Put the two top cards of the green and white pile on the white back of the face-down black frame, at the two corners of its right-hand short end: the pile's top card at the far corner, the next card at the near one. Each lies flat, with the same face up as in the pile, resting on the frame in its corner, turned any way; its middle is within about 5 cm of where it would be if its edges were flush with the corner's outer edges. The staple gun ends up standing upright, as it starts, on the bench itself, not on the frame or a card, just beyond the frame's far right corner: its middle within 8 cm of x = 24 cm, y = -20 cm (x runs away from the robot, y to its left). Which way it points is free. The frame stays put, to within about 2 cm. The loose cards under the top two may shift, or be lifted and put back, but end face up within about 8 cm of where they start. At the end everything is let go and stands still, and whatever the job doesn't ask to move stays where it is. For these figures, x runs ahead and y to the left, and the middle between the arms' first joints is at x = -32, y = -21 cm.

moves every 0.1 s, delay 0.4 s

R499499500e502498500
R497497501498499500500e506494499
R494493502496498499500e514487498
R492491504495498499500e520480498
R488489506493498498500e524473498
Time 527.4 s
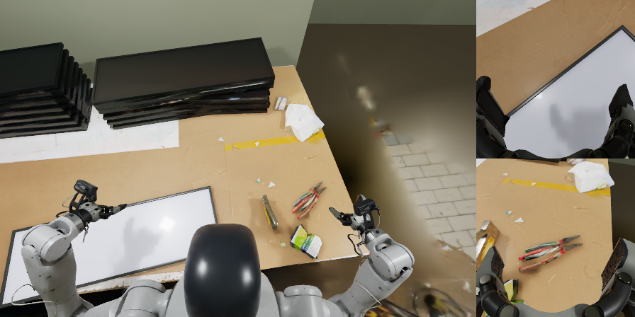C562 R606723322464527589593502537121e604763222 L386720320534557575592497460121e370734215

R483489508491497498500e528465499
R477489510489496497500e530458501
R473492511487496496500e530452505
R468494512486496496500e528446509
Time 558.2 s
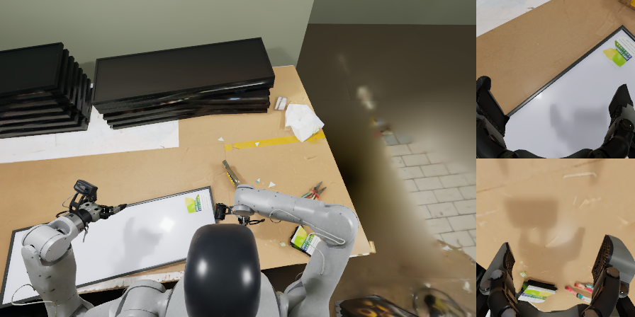C562 R513767313500600502510498599098e577670286 L386720320534557575592497460121e370734215

R535499487501507500500
R533499487500507500500
R533499487500506500500
R534500487500507501500
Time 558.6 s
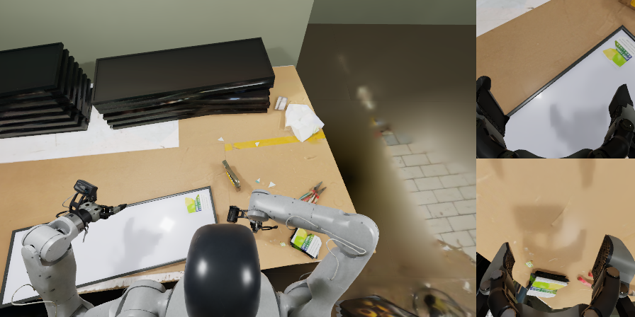C562 R528767308500600502520498598098e591670278 L386720320534557575592497460121e370734215

R533500487500507501500
R533499487500507501500
R533499487500506501500
R531499487500506501500
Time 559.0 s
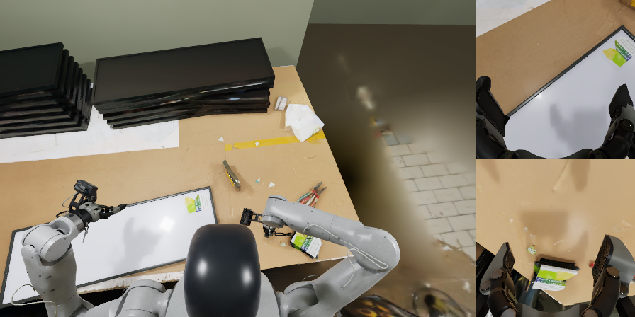C562 R540767304500600502527498596098e602671269 L386720320534557575592497460121e370734215

R531499487500507501500
R532499487500507501500e521520461
R530499487500506501500e518521461
R531499488501506501500
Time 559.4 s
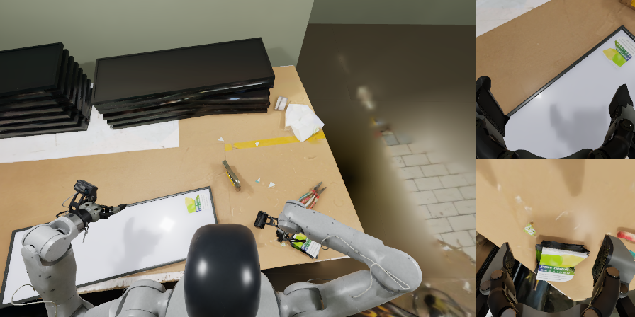C562 R556766298501600502537498593098e615679255 L386720320534557575592497460121e370734215

R529499488501506502500
R512499494501504503500e506517477
R508498498502503503500e498488481
R522499492500504498500
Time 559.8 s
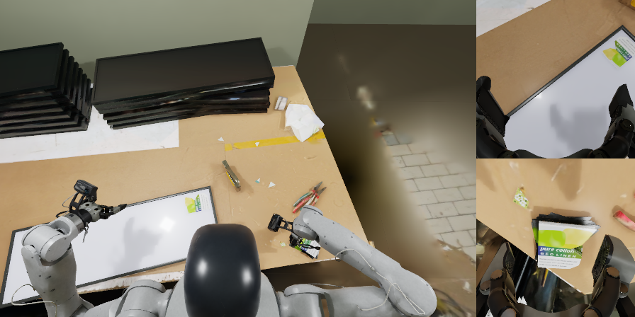C562 R571766293503600501545498589098e623687241 L386720320534557575592497460121e370734215

R521499493501504499500
R514498496e488466485
R512500496500502499500e487467491
R513504494499502498500
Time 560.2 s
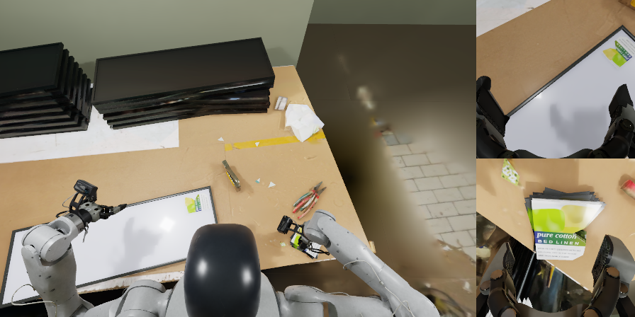C562 R577767290499600501550499586098e625692231 L386720320534557575592497460121e370734215

R511505495499503499500
R508504496e492485495
R507502497e492484497
R507501497
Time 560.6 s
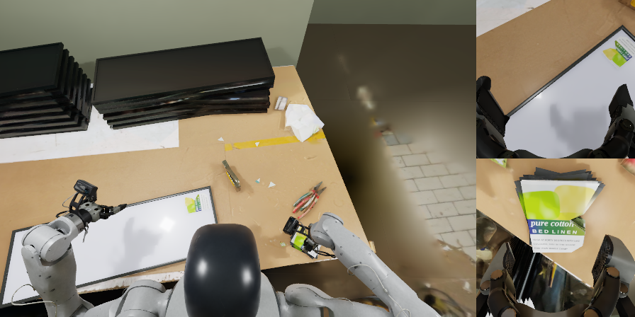C562 R582767289500600502553498585098e622682225 L386720320534557575592497460121e370734215

R504503498500501499500
R502505499
R501505499500502500500
R501505499
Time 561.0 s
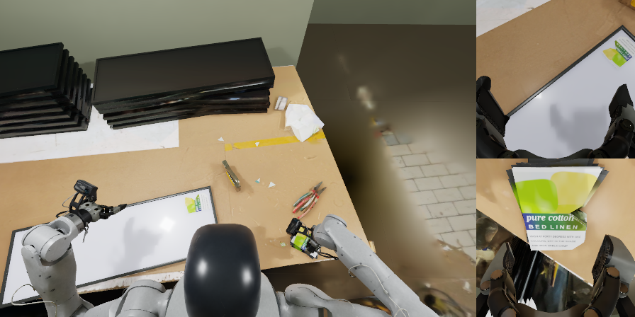C562 R584768288500600502554498584098e620679224 L386720320534557575592497460121e370734215

R500504499
R500502499
hold
hold
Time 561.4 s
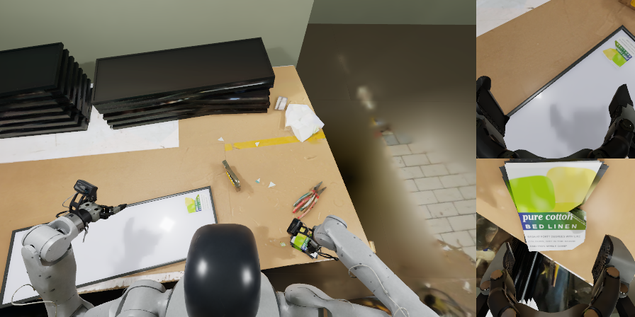C562 R585770288501600503556497583098e619678224 L386720320534557575592497460121e370734215

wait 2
R499506500
R499512500499499500500
R498514499
R499513499
R499509500
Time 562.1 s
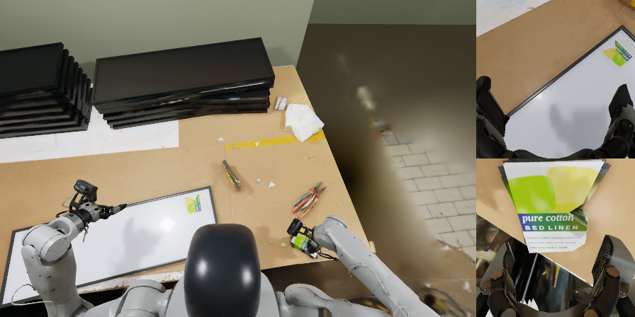C562 R585771288501600503556497583098e620679224 L386720320534557575592497460121e370734215

R499507499
R499504500500500500474
R499502499500500500474
R499500499500500500484
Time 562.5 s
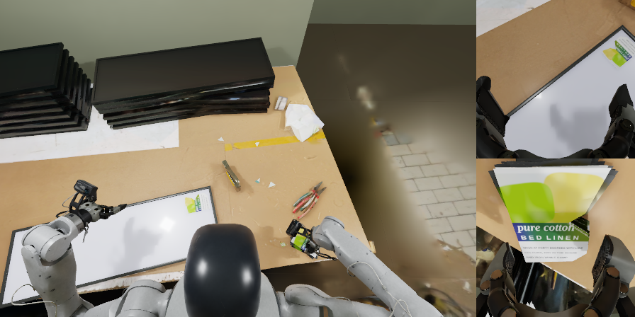C562 R585776288500600502555498584098e621681226 L386720320534557575592497460121e370734215

R500500500500500500492
R500500500500500500492
R500500500500500500492
R500495500
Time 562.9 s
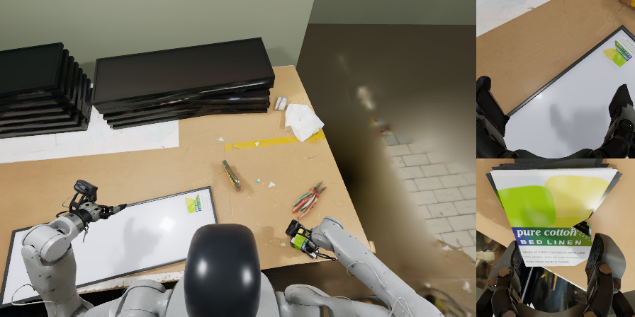C562 R585777288501600502555498584081e621682227 L386720320534557575592497460121e370734215

R500490500
R501483501
R501478501
R502485501
R502494502
hold
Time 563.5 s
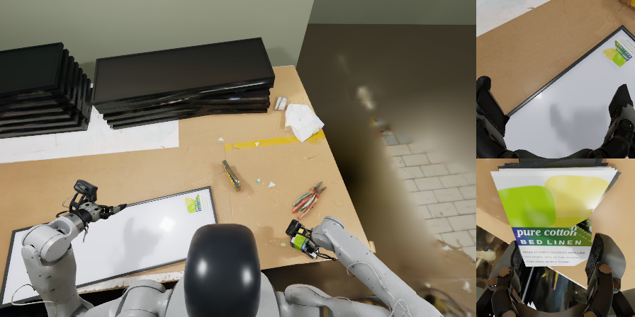C562 R585773287500600501555499583081e621681226 L386720320534557575592497460121e370734215

hold
hold
hold
R487500500500497500490
